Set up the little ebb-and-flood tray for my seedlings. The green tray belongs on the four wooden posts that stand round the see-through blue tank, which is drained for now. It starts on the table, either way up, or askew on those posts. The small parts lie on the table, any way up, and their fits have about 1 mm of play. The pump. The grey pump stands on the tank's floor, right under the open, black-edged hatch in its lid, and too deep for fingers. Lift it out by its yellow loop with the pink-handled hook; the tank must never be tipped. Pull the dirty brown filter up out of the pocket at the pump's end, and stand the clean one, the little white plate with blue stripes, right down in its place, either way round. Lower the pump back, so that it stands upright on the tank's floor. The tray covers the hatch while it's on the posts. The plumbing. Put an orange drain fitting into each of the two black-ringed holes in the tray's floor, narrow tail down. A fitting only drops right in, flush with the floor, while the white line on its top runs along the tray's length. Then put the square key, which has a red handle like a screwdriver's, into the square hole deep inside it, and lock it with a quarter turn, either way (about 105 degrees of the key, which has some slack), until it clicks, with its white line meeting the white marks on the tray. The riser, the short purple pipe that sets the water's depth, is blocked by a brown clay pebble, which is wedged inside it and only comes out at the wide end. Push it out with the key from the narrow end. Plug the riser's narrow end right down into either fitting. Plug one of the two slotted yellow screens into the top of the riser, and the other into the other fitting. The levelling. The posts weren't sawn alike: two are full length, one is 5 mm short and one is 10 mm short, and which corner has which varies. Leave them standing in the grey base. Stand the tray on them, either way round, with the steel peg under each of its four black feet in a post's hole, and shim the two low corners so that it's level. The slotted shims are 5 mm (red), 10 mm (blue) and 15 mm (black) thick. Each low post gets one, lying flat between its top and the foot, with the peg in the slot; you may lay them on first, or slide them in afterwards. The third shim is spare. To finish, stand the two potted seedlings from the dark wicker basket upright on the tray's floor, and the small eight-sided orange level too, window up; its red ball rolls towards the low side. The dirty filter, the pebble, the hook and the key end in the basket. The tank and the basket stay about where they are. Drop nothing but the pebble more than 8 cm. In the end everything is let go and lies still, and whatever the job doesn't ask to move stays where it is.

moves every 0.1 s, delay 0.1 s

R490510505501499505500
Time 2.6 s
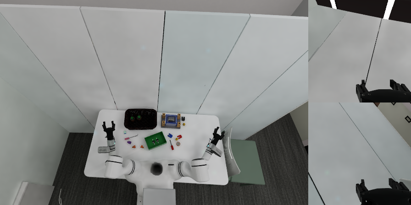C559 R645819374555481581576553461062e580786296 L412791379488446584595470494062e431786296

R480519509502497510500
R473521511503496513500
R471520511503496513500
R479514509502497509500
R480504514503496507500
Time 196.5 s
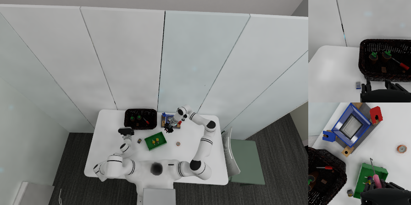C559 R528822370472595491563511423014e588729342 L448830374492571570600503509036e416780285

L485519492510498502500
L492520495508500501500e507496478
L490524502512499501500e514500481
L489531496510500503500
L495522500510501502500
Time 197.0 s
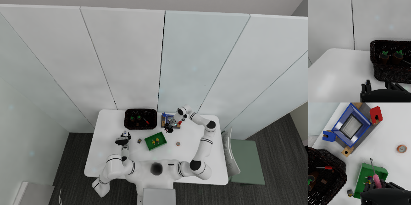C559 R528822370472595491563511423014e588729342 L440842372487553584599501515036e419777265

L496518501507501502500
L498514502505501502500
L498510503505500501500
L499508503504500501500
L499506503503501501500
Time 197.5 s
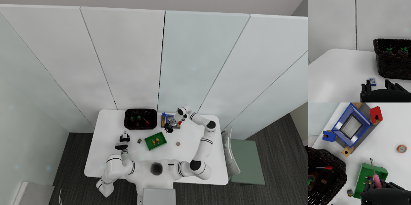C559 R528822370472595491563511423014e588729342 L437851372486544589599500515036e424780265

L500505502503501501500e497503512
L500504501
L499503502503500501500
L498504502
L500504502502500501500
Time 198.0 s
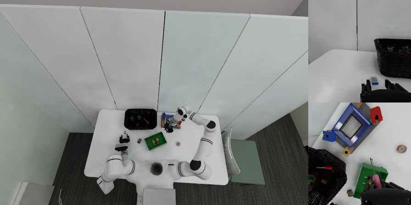C559 R528822370472595491563511423014e588729342 L436854372486540591599500515036e424782270

L501501502
L502501501
L502500501
hold
hold
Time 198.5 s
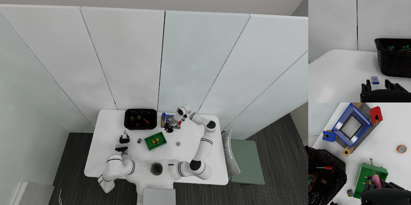C559 R528822370472595491563511423014e588729342 L436855373485538591599501516036e425782272

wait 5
L499504507
L498507512
L499506513501501499500
L500505511
L499504509
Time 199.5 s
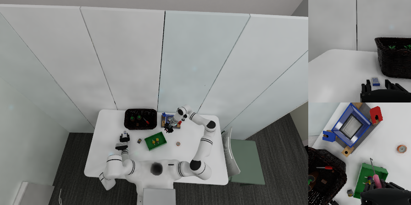C559 R528822370472595491563511423014e588729342 L435857376486538592599500515036e426784276

L499503508
L499503506
L500503506
L500502503
L499502503e496500508
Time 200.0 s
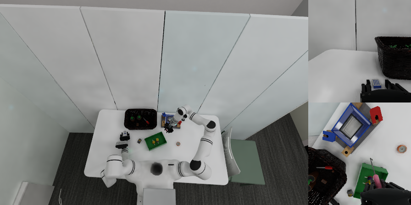C559 R528822370472595491563511423014e588729342 L435859380487537592599500514036e427785279

L498503504e496500510
L496501506
L498500503500499500463
L499500501500500500463
L499500500500500499476
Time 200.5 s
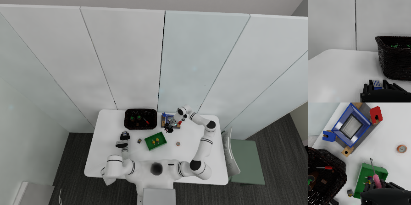C559 R528822370472595491563511423014e588729342 L435860381486537592599500515021e426785282

L499500500500500500482
L499501500500500500482
L499501500500500500482
L500500500
hold
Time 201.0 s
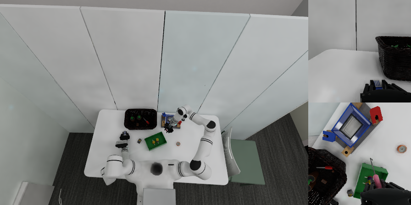C559 R528822370472595491563511423014e588729342 L435860381487537592599500514018e426784282

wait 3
L501488496499499497490
L503476494499498493490
L501483488500495488490
L500497482499494484490
L505501481498494482490
L505500483498494483490
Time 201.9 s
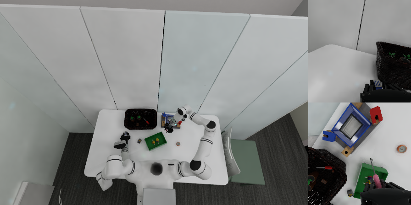C559 R528822370472595491563511423014e588729342 L438853377489541591596480520018e421781274

L506501483498494483490
L506501483498494483490
L506500483498493483490
L506500484498493483490
L507501485498493483490
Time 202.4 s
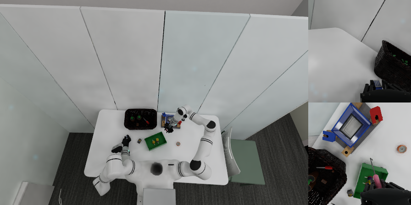C559 R528822370472595491563511423014e588729342 L442853369494547588582452532018e419778267

L506501485498493484490
L507500486498493483490
L507500487497492483490
L506500488497492484490
L507500488497492483490e496494494
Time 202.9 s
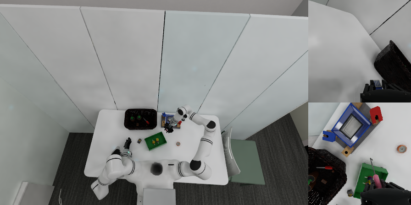C559 R528822370472595491563511423014e588729342 L446853362498553585558432544018e418775262

L506500488497492484490
L506499490497492484490
L507499491497491484490
L506499492497491484490
L507500492496491484490
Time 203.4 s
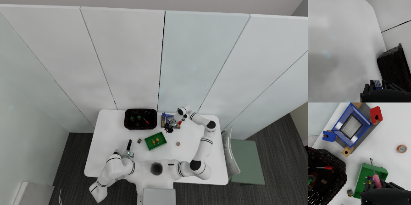C559 R528822370472595491563511423014e588729342 L450852357502558581528422555018e417773259

L506500493496491485490
L507499494496490484490
L506499495496490484490
L506499496496490484490
L506500497496490485490
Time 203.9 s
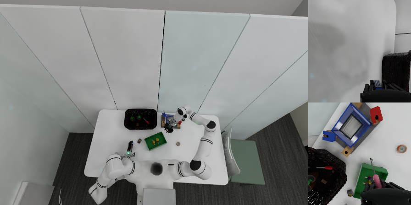C559 R528822370472595491563511423014e588729342 L454852354506563577495423564018e417772257

L507499498495490485490
L507499499495490485490e494500505
L507498501495490485490
L507499500495490486490
L507498501495489486490
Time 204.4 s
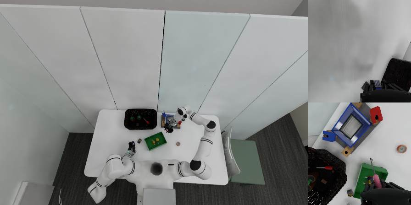C559 R528822370472595491563511423014e588729342 L459851353511569572463436567018e416771258

L506499502495488486490
L508498504495489485490
L508498504495489486490
L508498504495489487490
L508499504494488486490
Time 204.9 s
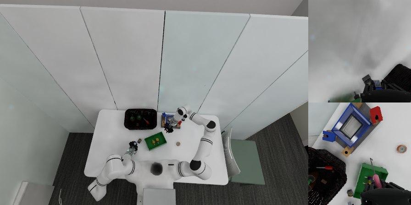C559 R528822370472595491563511423014e588729342 L463851353515573567436456563018e415773261

L508498505494488486490
L508497505494489487490
L506498503497494492490
L503501502499497496490
L501505501499497497490
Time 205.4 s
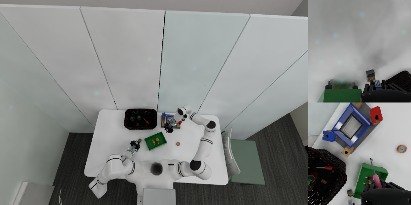C559 R528822370472595491563511423014e588729342 L466850354519576563419475554018e415775264

L501505501498497497490
L502505502499497497490
L501505503499497497490
L501504502499497497490e499502504
L501502501
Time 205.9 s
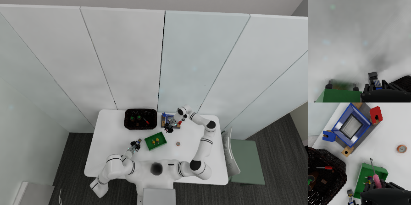C559 R528822370472595491563511423014e588729342 L467853355520576561415482550018e417775264

hold
hold
hold
L500501502
L500503503500498501490
L501505503
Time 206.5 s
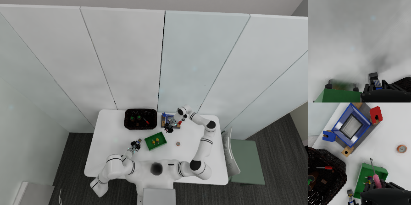C559 R528822370472595491563511423014e588729342 L467854355519576561415482549018e417776265

L501505501
L499505499
L499503499
L500502498
L501502497
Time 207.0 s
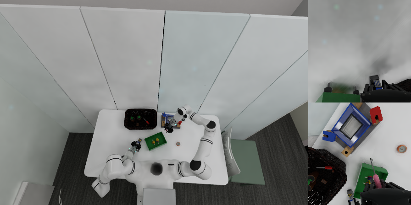C559 R528822370472595491563511423014e588729342 L468856355518576562414481548018e419777265

L501501497
hold
L500500500496499500490
L500500501492499499490
L500499504490499499490
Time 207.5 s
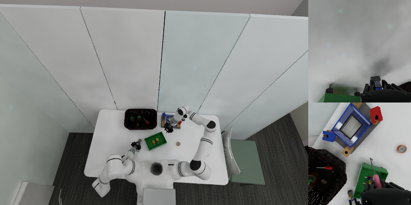C559 R528822370472595491563511423014e588729342 L468857354518579559414484548018e419777267

L498500504489499500490
L500499503488500500490
L500499503488500499490
L501499504488500499490
L500500504487500500490
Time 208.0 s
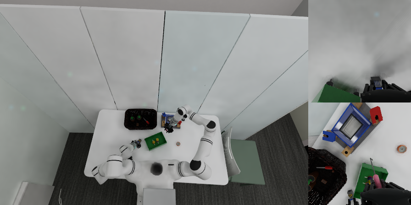C559 R528822370472595491563511423014e588729342 L468857355518590541413495548018e414779284

L500499503493501500490
L501498502
hold
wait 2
L500502499
L500505499
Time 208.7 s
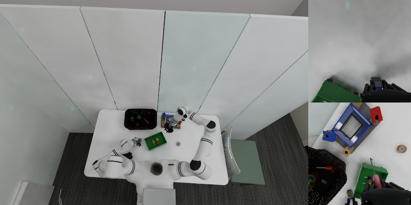C559 R528822370472595491563511423014e588729342 L468857356518593533413499549018e414778293

L499505500
L500502500500499500514
L500500500500499500509
L500501499499500500507
hold
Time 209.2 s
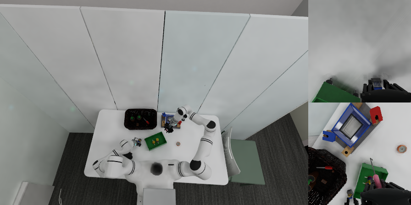C559 R528822370472595491563511423014e588729342 L468858356518593533413499549027e414778292

hold
hold
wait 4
R484485498500501500490 L499488498
R467471495499502501490 L498476496
R459472495498503503490 L497475496
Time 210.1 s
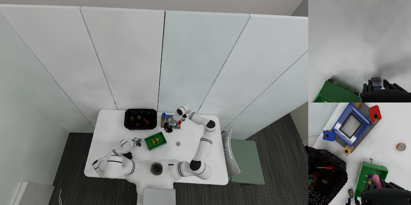C559 R525818370472595491561511421014e587728343 L468855355518593532413500549027e413778293

R463484494497506503490 L496480496
R467490493496507503490 L497482496
R464493493496507504490 L499489498
R463497494496508504490 L500497499
R463499493495507504490
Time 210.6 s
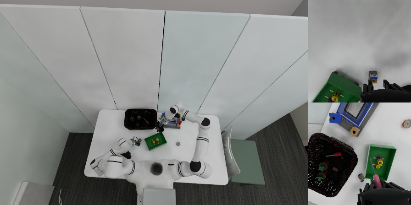C559 R507811368465593490549509414014e578725346 L467846354518593532413499549027e411776294

R463501493495507504490
R462504493495508504490
R463505492495507504490
R464510492495507504490
R465513492495506503490
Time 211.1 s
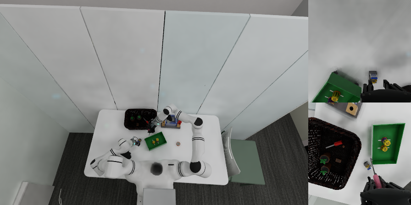C559 R489813367457589488535505407013e568729347 L467846354518593532413499549027e411776294

R469513492495505503490
R479508494497503502490
R485510495
R486512497
R487512496499500500490
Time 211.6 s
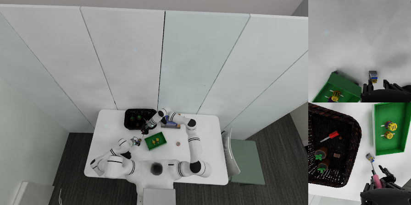C559 R477818365453587487529501404013e560735347 L467846354518593532413499549027e411776294

R490510497
R491508497
R492506497
R493504497
R494503498500501501490
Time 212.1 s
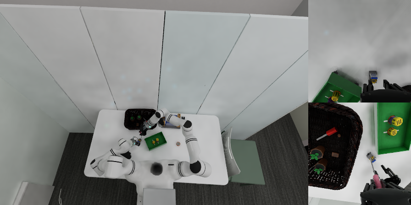C559 R473823365453587486528500404014e555738346 L467846354518593532413499549027e411776294

R495503499
R496505498
R496506498
R497504499
hold
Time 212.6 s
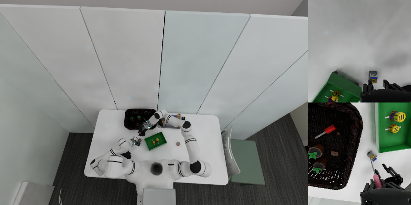C559 R471824364452587487527500404014e553739346 L467846354518593532413499549027e411776294

hold
hold
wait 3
R500508499
R501517499499501500490
R501517498
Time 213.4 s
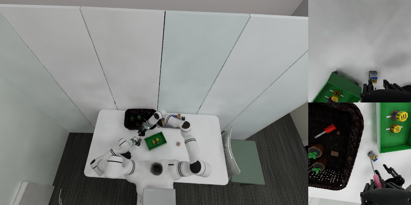C559 R471826364452587487528501404014e552740345 L467846354518593532413499549027e411776294

R501512498
R500506499
R500504500
R499503498
R498501496
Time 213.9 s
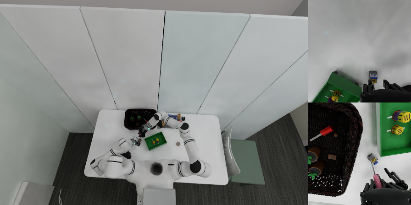C559 R471831364452587486527500404014e551743344 L467846354518593532413499549027e411776294

R498501494
R498500494
R499497498
R500494501
R501491502
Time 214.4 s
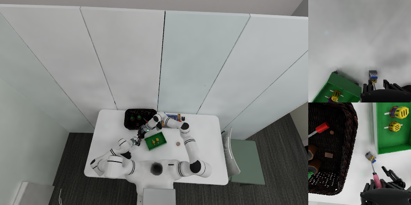C559 R469830361452586486527499404014e552742345 L467846354518593532413499549027e411776294

R501489501
R501485502
R501481502
R500487502
R500495502
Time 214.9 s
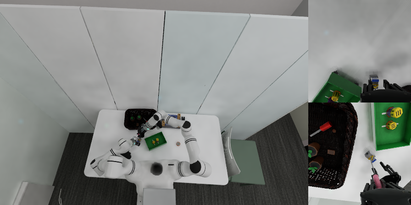C559 R469824361452587486527500404014e554739346 L467846354518593532413499549027e410776294

hold
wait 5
R508487505 L494496501500506500500
R515475510 L488491502500513501500
R512480511 L488493503501509501500
R513481510500502500490 L489493502500510500500
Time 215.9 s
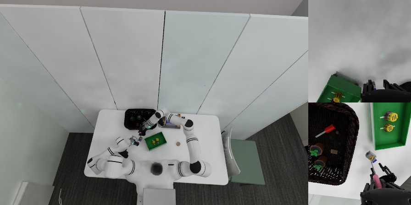C559 R473818364452586486526499404014e557735347 L464844354520593531418499558027e406772295

R516476509 L488491501499514500500
R513481511501502500490 L486493504500509501500
R515482512501504499490 L488493503500509500500
R518478512500506500490 L488491502500514500500
R515483513501505500490 L487492504501509501500
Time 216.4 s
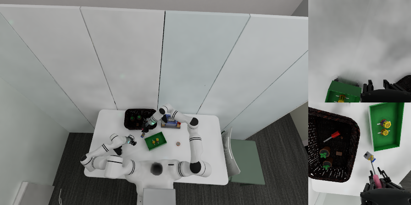C559 R480807367451587488522499402014e564729348 L460841355527593525433500574027e398763298

R518486513500508500490 L489492502500509500500
R523484515500512500490 L488491501500513499500
R519488515501510500490 L488492504501508500500
R520490516501510500490 L494497502
R524488517500513500490
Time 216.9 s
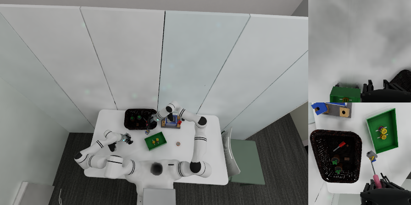C559 R489800373450587496507499400014e574722347 L454837356531593521446499584027e393754300

R521490516501511500490
R521491516501511500490
R525490518500514500490
R521493515501510500490
R522494516501511500490
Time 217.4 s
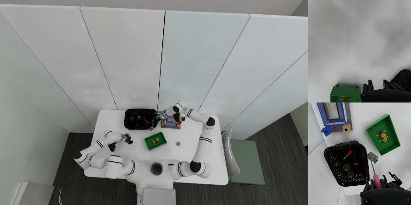C559 R500794381450587507485499401014e584717344 L454837356531593521447499585027e393754300

R526493518500515500490
R522495516501511499490
R522497516501511499490
R526497518500515500490
R522498515500511500490
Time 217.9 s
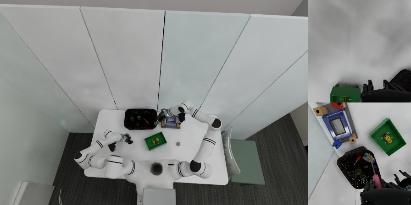C559 R511791388453587518463499407014e591713340 L454837356531593521447499585027e393754300

R522499515501511500490
R526500519501515500490
R522500515501511499490
R522501515500511500490
R526504518500515500490
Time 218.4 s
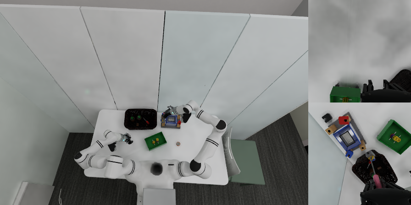C559 R522791395459587528444500417014e596710336 L454837356531593521447499584027e393754300

R522505514501511499490
R519507513501508500490
R524511517500511501490
R522510513500509500490
R517512510500505500490
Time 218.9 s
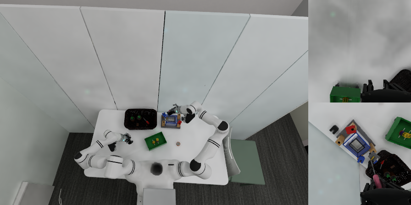C559 R534794402465587535428499430014e598710335 L454837356531593521447499584027e393754300

R516515511500503500490
R517518510500503500490
R508512504
R506510503
R506510505e499504502
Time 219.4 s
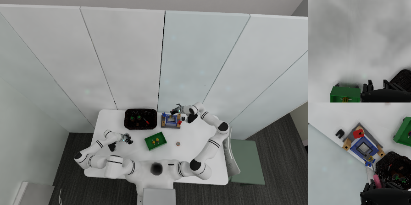C559 R541800406467587538425500434014e600713334 L454837356531593521447499584027e393754300

R507511504499501500490
R505508503
R503506503
R503507502
R503506501
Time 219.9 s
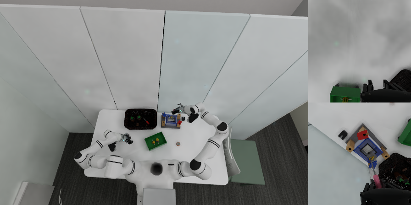C559 R544803409467587538425500434014e600715335 L454837356531593521447499584027e393754300

R503506500
R503506501
R502506501
R501503500
R500502499
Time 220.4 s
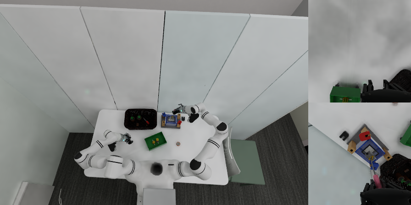C559 R545805410467587538425500434014e600717335 L454837356531593521447499584027e393754300

hold
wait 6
R498507499500501500490
R495514499
R495521498
R498523499
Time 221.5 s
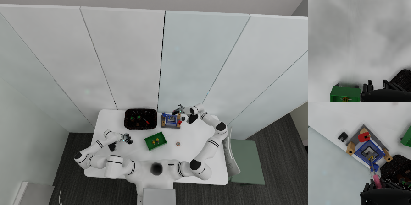C559 R544809409467587538424500435014e599719336 L454837356531593521447499584027e393754300

R501525499
R500525500
R499523499
R499520499
R499516499
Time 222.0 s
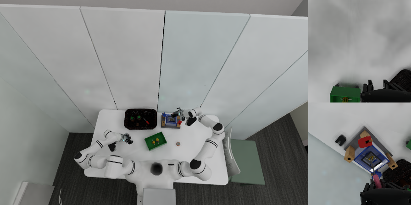C559 R544821409467587537424500435014e598726337 L454837356531593521447499584027e393754300

R499513500
R499510500
R500509500
R500508500
R500508500
